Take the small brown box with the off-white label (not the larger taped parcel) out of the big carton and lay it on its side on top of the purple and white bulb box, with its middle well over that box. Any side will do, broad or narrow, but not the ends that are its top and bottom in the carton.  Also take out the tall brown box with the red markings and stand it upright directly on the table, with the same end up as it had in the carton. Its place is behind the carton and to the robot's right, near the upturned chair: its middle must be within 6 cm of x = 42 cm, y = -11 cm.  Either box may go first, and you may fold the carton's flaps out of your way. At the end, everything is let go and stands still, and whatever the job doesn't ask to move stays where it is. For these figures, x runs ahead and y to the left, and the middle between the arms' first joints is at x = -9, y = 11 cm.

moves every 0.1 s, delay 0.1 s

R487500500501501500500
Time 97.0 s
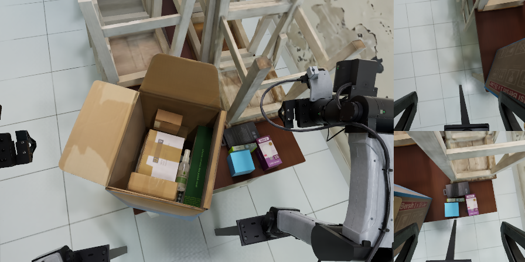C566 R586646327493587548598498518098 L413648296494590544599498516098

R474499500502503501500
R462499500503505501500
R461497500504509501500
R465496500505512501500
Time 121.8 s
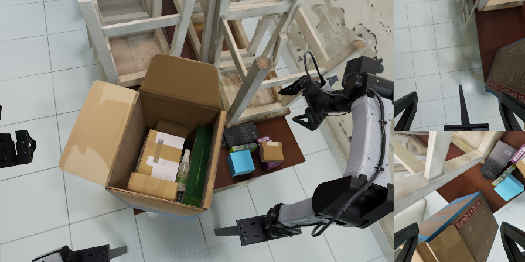C566 R587659340452580536560560447098 L413648296494590544599498516098

R462444502522476507500
R462448503522476507500
R461453504521476507500
R460457506520477508500
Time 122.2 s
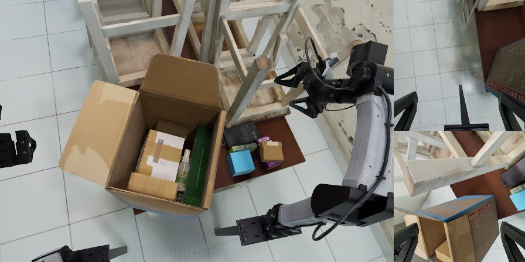C566 R576641341441569542568570478098 L413648296494590544599498516098

R459461509519477508500
R457463510519477507500
R455466512520477507500
R454470512519478507500
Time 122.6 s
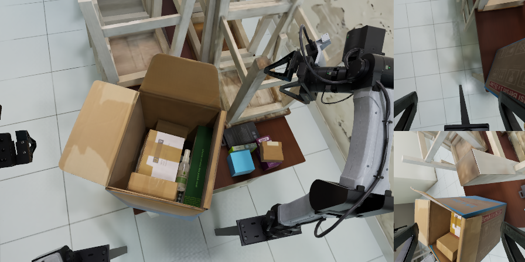C566 R563631343431561539567574504098 L413648296494590544599498516098

R464477512516483506500
R464482517517485506500
R461485521517486506500
R457487523518485506500
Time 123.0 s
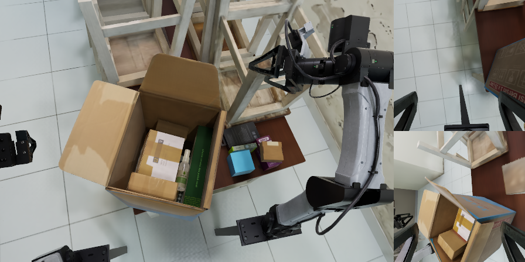C566 R552627344424555535564573522098 L413648296494590544599498516098

R466491521514489505500
R472496521510492505500
R476499520508495505500
R476502520506495504500
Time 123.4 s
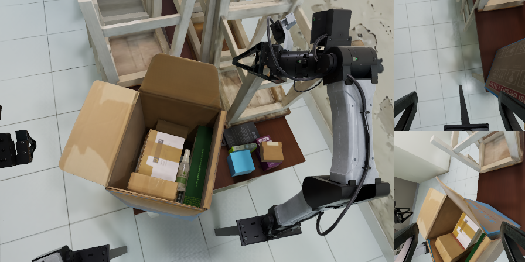C566 R543626347421551533561571535098 L413648296494590544599498516098

R478503519505496504500
R482501519506497503500
R485501518505498503500
R487502517505498502500
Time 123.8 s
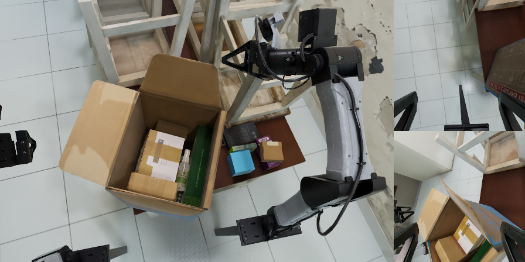C566 R538627349419549531558572539098 L413648296494590544599498516098

R488503517504499502500
R488504517504499502500
R488504517504499502500
R490503516504499502500
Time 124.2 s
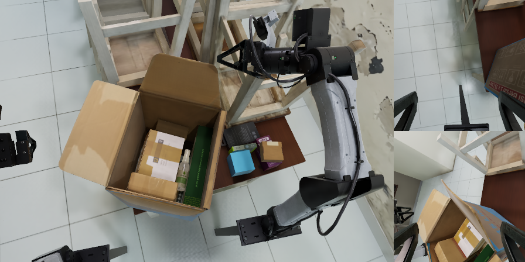C566 R535628350418548531557572540098 L413648296494590544599498516098

R493502515504499501500
R495502514503499501500
R496502514503499501500
R496501513503499501500
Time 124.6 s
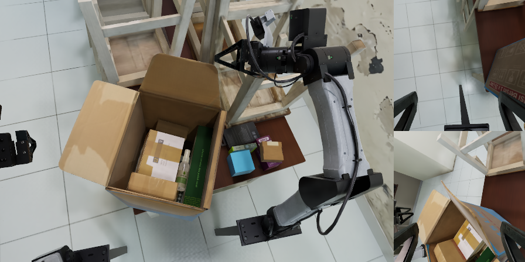C566 R534629351418549530557572540098 L413648296494590544599498516098

R496499512504499502500
R496497510504499502500
R497495506504499502500
R498495502
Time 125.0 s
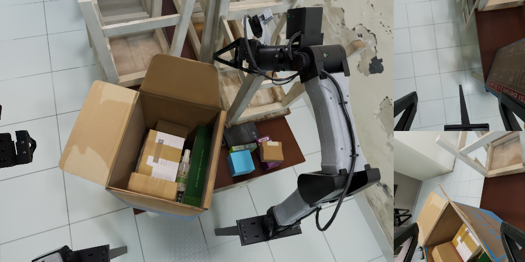C566 R534629353418548532557571541098 L413648296494590544599498516098

R498497500
R499498499
R499499498
R499499498
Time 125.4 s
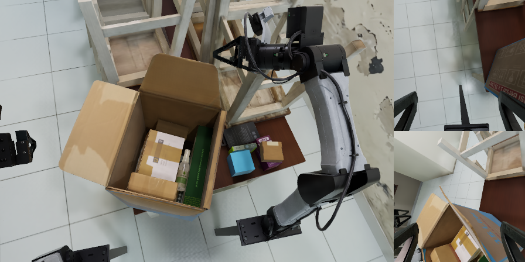C566 R533629354418547532557570543098 L413648296494590544599498516098

R499499498
R499499498
hold
hold
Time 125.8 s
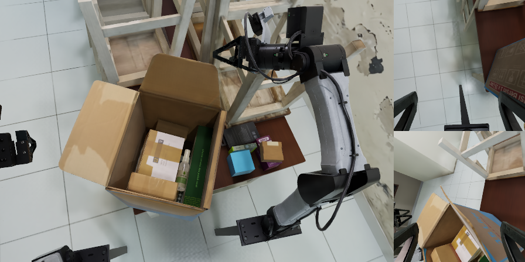C566 R533629354417546532556571543098 L413648296494590544599498516098

hold
R488507504
R475514508
R477515509
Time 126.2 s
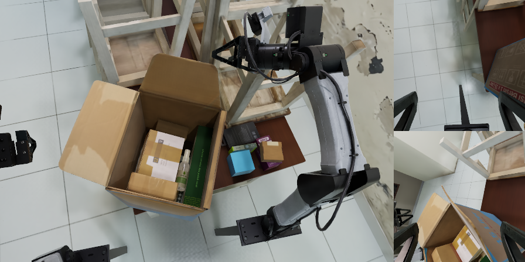C566 R530628353416545530554571545098 L413648296494590544599498516098

R476522514499503498500
R477525520499505497500
R482519505500506497500
R487513488500505497500
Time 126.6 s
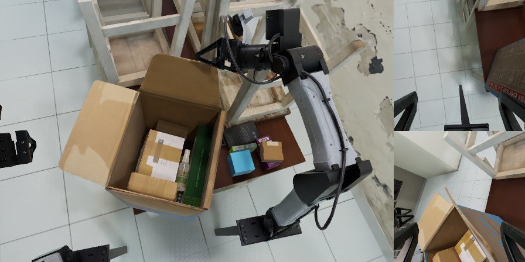C566 R520633354415545527552572545098 L413648296494590544599498516098

R495504474501505497500
R501486465505506498500
R502477461509504498500
R502481460509503497500
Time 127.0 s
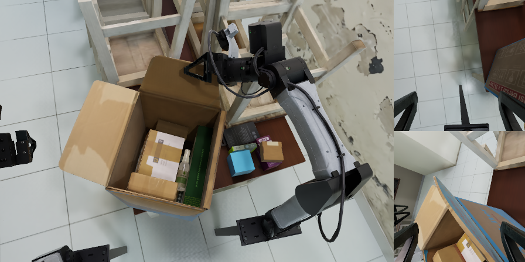C566 R516636344416548525554572544098 L413648296494590544599498516098

R501491463508503496500
R501499466506503494500
R502505468508501492500
R503507470510499490500
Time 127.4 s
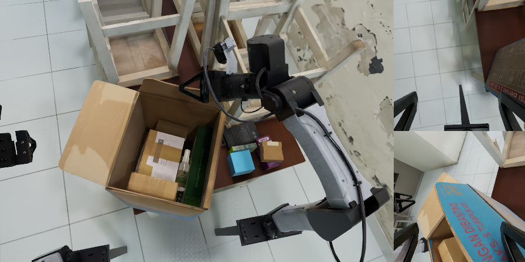C566 R513634331416549524554568550098 L413648296494590544599498516098

R506516472512498488500
R508523475514496486500
R510530477516495484500
R510532479517494484500
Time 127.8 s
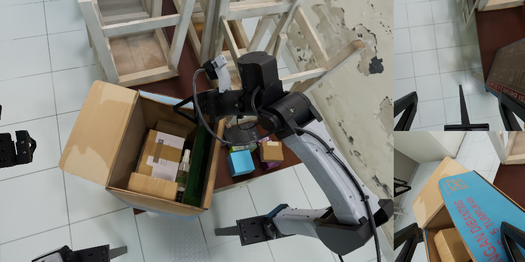C566 R511639321419554522555558560098 L413648296494590544599498516098

R510531480519493484500
R511528481521492485500
R511524484522492486500
R511522486524492487500
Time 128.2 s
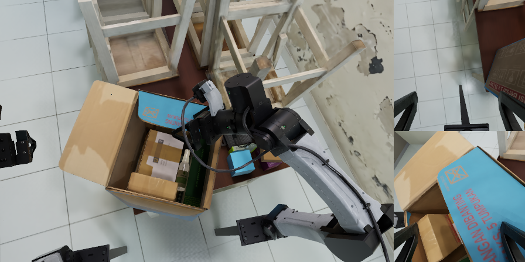C566 R511650312425563519554543573098 L413648296494590544599498516098

R509519487525491487500
R509518487525491487500
R508509485525490487494
R509503482524489488494
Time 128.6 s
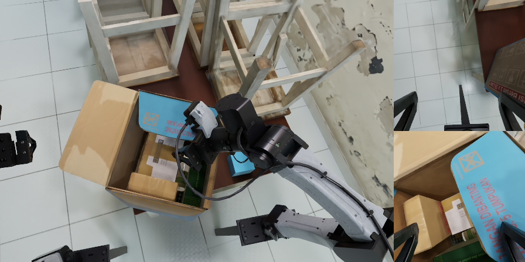C566 R510656304429568519546523586096 L413648296494590544599498516098

R508497476521487487490
R509497471517486484493
R506501470508487482489
R501501474501488482493
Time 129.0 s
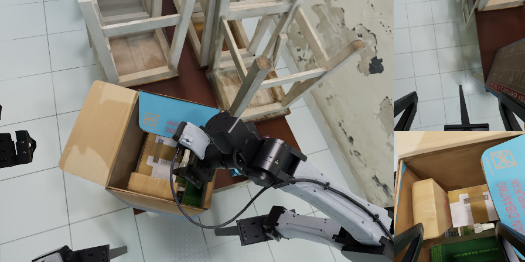C566 R508655294432571516531508595084 L413648296494590544599498516098

R497511481493490481492
R496519483488492480495
R503517487490495484500
R503513486489494487500
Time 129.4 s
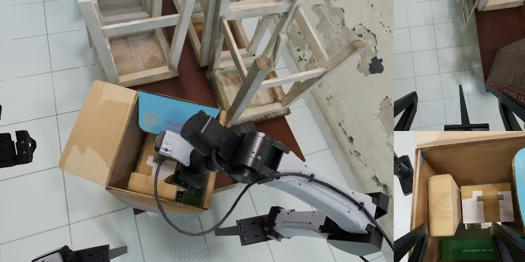C566 R502656288441581505522511597075 L413648296494590544599498516098

R503510486488495489500
R498508487487495490500
R502509490490496492500
R505508490491497492500
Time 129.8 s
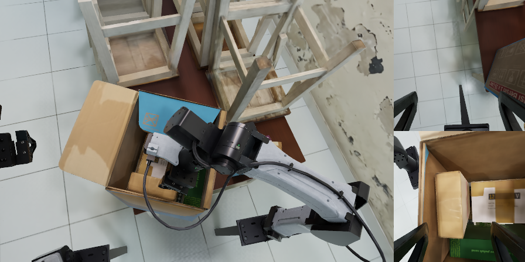C566 R498659285448585491518522596075 L413648296494590544599498516098

R506506491492497493500
R503505493492497494500
R503507494492497493500
R504507494492497493500
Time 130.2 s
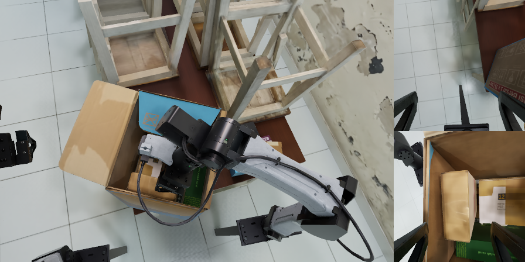C566 R496661284451586483517528594075 L413648296494590544599498516098

R504506494492497493500
R506505494494498494500
R508504495496498495500
R510503497497499495500
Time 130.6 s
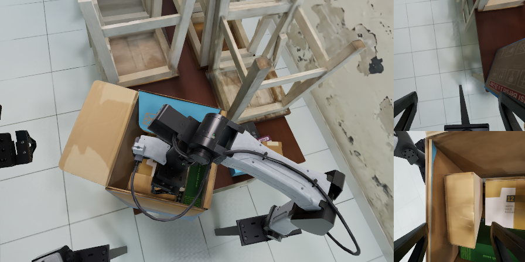C566 R494662282454586477516533593075 L413648296494590544599498516098

R510501498498499496500
R510502499499499496500
R510502499499499496500
R508502500499500496500
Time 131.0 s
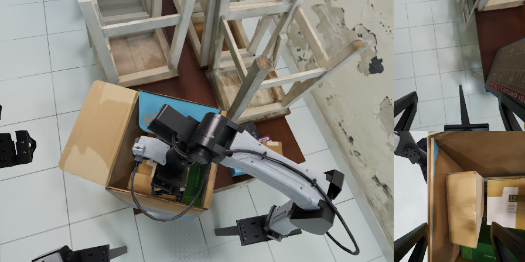C566 R495662282455586476515534593075 L413648296494590544599498516098

R506501501
R504501501
R502502502
R501501501
